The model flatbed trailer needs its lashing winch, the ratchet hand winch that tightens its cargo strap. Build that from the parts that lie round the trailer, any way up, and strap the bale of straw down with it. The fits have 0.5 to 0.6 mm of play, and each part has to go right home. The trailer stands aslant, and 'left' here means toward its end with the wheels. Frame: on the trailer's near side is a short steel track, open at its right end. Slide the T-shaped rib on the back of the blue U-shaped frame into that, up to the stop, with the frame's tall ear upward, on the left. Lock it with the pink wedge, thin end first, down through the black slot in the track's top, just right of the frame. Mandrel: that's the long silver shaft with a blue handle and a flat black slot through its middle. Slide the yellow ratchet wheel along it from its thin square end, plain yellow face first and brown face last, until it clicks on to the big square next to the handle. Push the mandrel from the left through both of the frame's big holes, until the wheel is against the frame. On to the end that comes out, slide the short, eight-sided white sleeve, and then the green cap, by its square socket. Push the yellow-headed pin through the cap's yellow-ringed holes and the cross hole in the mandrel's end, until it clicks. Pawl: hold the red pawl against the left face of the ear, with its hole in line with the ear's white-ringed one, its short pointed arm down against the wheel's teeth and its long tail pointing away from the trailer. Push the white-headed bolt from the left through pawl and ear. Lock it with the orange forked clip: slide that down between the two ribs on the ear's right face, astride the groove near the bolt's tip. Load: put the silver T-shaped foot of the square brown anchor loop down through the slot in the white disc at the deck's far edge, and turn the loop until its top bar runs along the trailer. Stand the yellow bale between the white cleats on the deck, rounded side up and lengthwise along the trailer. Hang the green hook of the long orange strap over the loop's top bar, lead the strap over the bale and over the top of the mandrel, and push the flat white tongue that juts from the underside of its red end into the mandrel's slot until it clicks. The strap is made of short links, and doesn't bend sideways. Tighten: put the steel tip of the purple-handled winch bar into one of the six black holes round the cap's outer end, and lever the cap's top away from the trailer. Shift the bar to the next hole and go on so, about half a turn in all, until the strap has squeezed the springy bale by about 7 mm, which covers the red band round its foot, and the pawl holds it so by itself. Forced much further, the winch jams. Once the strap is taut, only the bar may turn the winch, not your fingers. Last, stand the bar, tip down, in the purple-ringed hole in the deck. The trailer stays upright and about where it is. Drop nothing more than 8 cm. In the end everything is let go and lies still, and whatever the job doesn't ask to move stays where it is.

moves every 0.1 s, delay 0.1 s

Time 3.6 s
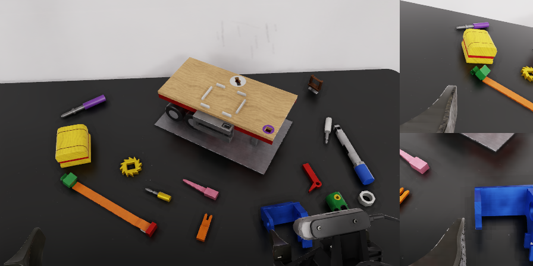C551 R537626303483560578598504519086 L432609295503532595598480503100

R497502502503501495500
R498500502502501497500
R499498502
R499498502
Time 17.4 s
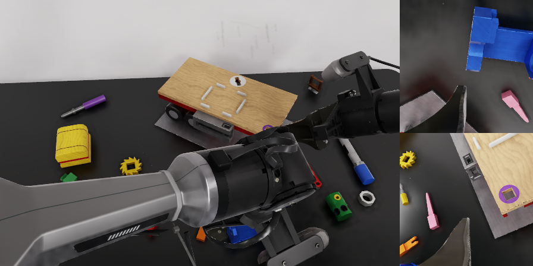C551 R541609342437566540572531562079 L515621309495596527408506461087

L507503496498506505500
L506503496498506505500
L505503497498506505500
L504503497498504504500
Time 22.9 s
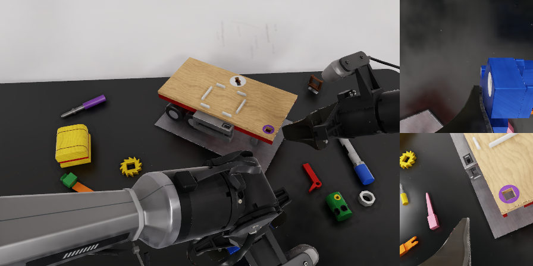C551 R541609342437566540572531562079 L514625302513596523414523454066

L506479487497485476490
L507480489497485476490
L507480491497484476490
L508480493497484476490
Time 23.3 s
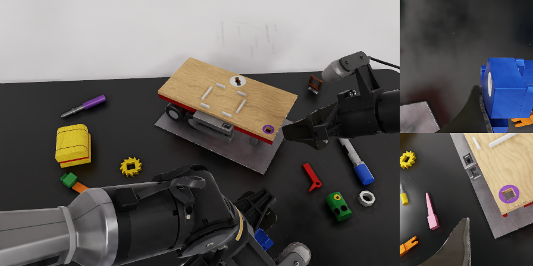C551 R541609342437566540572531562079 L513622298530592523429538440066

L508480494496484476490
L509480497496484476490
L509480499496483476490
L510480501495483476490
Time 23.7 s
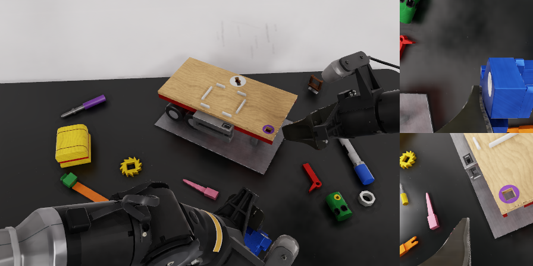C551 R541609342437566540572531562079 L514619295544586525449547428066

L510480503495483476490
L510480506495483476490
L511480508496482476490
L511480511496482477490
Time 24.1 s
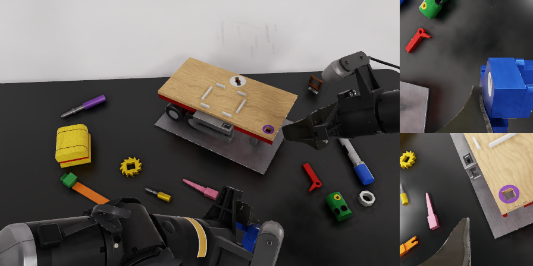C551 R541609342437566540572531562079 L515618296556578529472550418066

L511479514495482477490
L511479516495482477490
L510479519495482477490
L510481521495481477490
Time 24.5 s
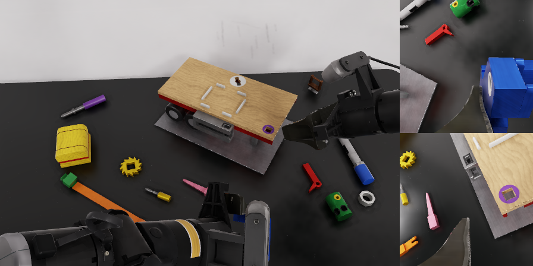C551 R541609342437566540572531562079 L516616299564568536499548412066

L510483523496482477490
L510486525496482479490
L509488527496482479490
L509489530496481479490
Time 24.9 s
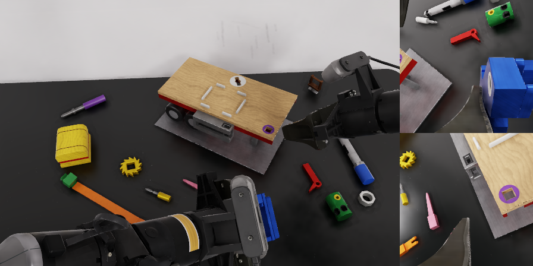C551 R541609342437566540572531562079 L518615305568558545524541412066

L508489533496480478490
L507491535497480479490
L506491537497480479490
L506493540498480479490
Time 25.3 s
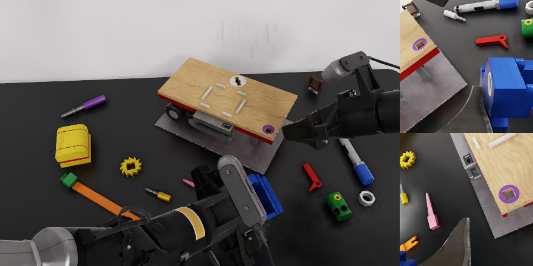C551 R541609342437566540572531562079 L519617314567550555547529417066

L506492542499480478490
L505495544501479478490
L504498544501479478490
L502500542502481480490
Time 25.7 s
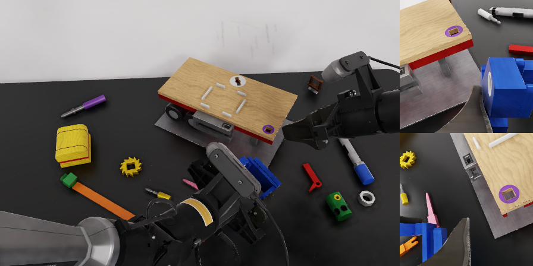C551 R541609342437566540572531562079 L520621325562541567568516428066

L501500538503483482490
L500498532504486485490
L501492522504491489490
L501491519504492491490
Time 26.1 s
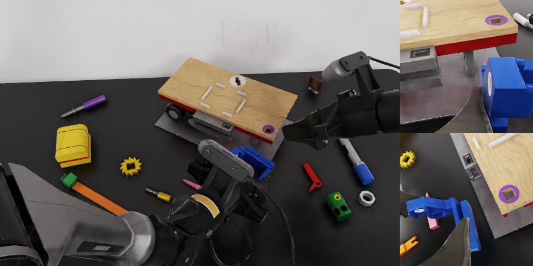C551 R541609342437566540572531562079 L520627334555535575579507439066

L502491517504493491490
L502492517504493491490
L501491516504494492490
L501490515504494493490
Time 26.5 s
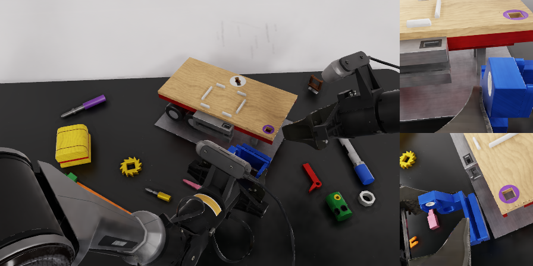C551 R541609342437566540572531562079 L520629337553533578582504443066

L502488513504495493490
L502489513504496493490
L502490513504496493490
L502490512504496494490
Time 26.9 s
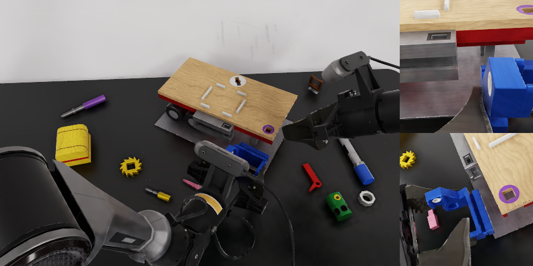C551 R541609342437566540572531562079 L519631339551532580584502446066

L503487510505497495490
L503485508505497495490
L503484507505498495490
L503484507504498495490
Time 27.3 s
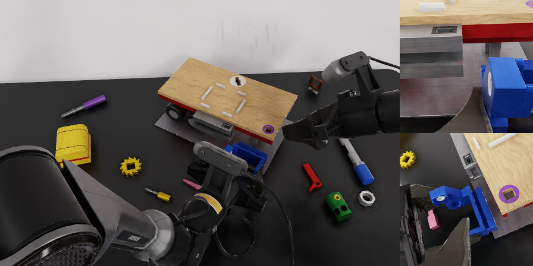C551 R541609342437566540572531562079 L519632340550531581585502447066

L503484507504498495490
L503486505503498496490
L501490504502499497490
L500494502
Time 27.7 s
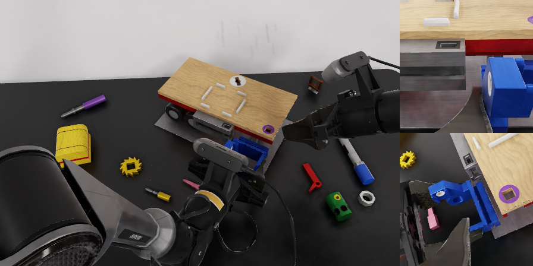C551 R541609342437566540572531562079 L519629342550527582586500448066

L500496501
L501496500
L501497500
L501498500
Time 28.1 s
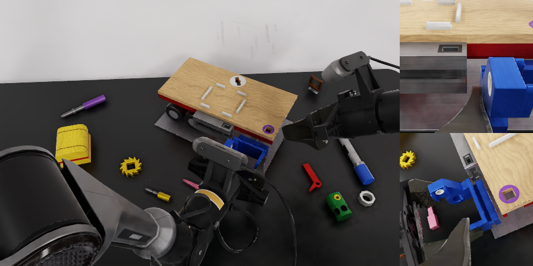C551 R541609342437566540572531562079 L520629342550527583586499449066

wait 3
L499499500
L497499500
L496498501
L495499500
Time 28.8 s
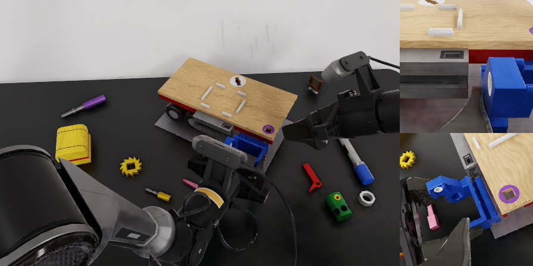C551 R541609342437566540572531562079 L519627342550526583586499449066

L496501499
L497503498
L497505497
L498505497
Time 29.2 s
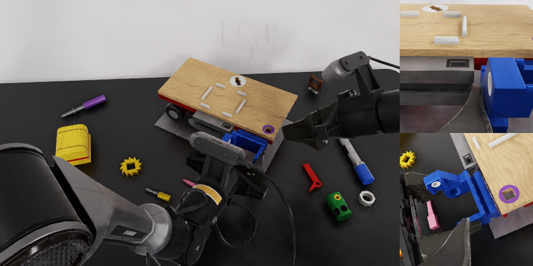C551 R541609342437566540572531562079 L519626343550525583586499449066

L498505497
L498505497
L498504498
L499503498
hold
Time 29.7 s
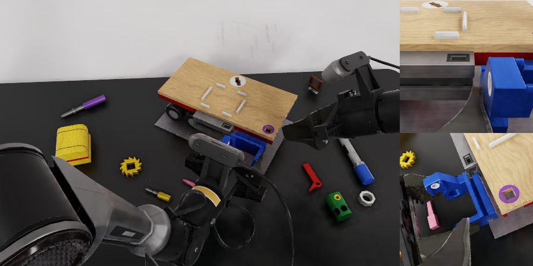C551 R541609342437566540572531562079 L518627342550526583586499449066

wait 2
L499501501
L498500501
L497500502
L496501502
L495501503
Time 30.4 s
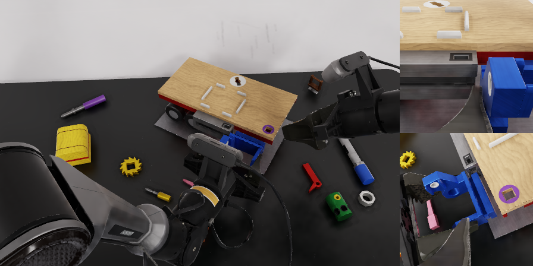C551 R541609342437566540572531562079 L517627343550526583586499448066

L495501503
L494501504
L493501505
L495500504
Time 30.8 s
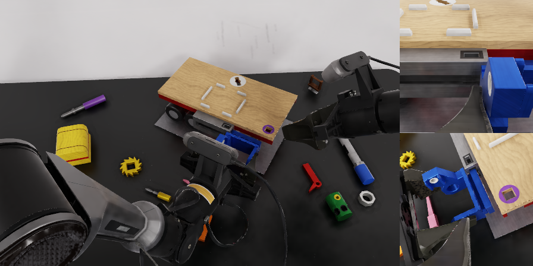C551 R541609342437566540572531562079 L516628344550527582586499448066

L494500504
L493500505
L493500504
L493500504
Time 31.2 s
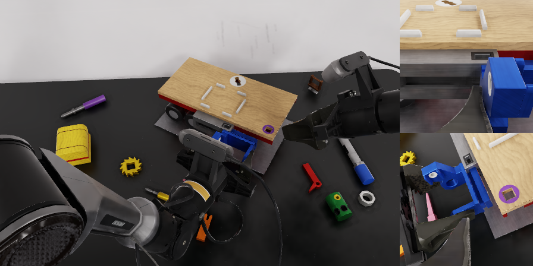C551 R541609342437566540572531562079 L514627345550527582586499448066

L493500504
L493500504
L493500504500500500514
L492500505
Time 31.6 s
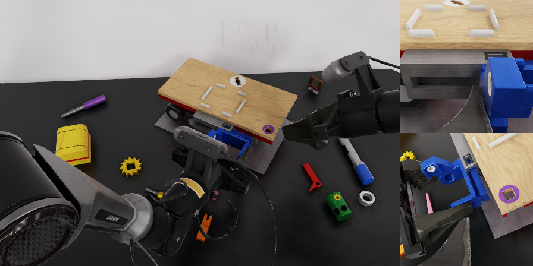C551 R541609342437566540572531562079 L512627346550527582586499448067

L493500504
L492503503500500500491
L492506503499500501491
L491506503499499501495
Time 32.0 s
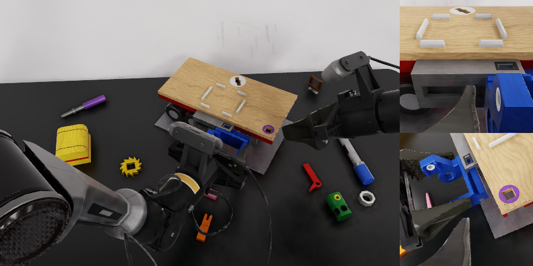C551 R541609342437566540572531562079 L511625348551524582585499447070

L488507504
L488507504
L489507504
L489507504
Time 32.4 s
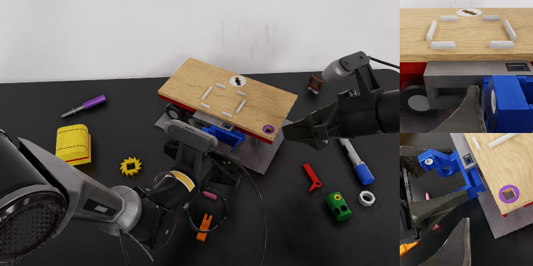C551 R541609342437566540572531562079 L508625349551524583585500448070

L488507504
L489508504
L489508504
L488507504
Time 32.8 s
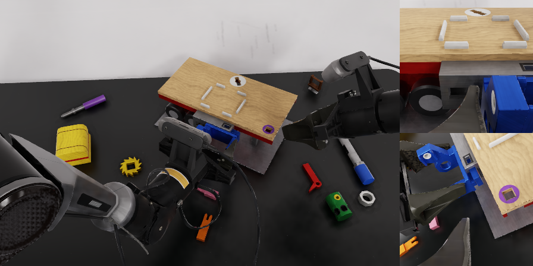C551 R541609342437566540572531562079 L506625351551524583585500448070

L489507504
L488508504
L488508504
L489508504
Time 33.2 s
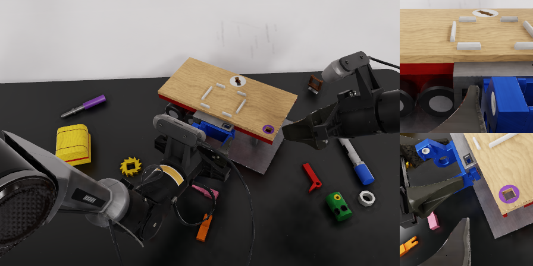C551 R541609342437566540572531562079 L504625352551524583585499448070

L489508504497499502500
L488508504498499501500
L489508503497499501500
L489509503497499501500
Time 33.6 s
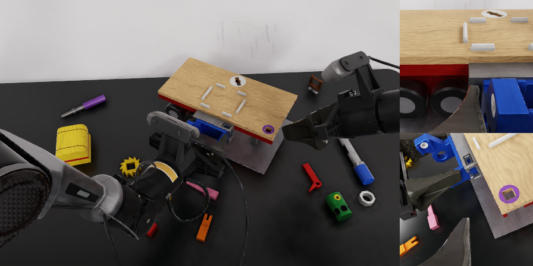C551 R541609342437566540572531562079 L501625354551524583585500448070

L489509503497499502500
L491509502497499502500
L494509500497499501500
L496509499497499501500
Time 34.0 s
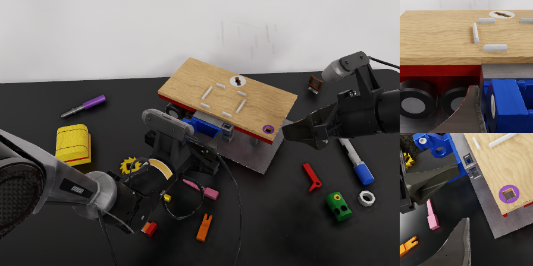C551 R541609342437566540572531562079 L500625355551524583585500448070

L496509499497499501500
L496509499497499501500
L496509499497499501500
L496509499
L496508499
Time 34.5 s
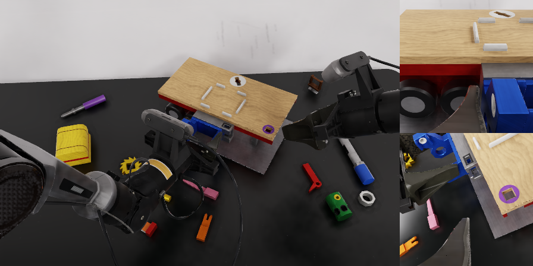C551 R541609342437566540572531562079 L500625354551524583585499448070

L497507500
L497507500
L498506500
L498505500
L498505500
L498505500
L498504500
L498504500
L500500500500500500500
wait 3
L500500500500500500506
L500500500500500500506
hold
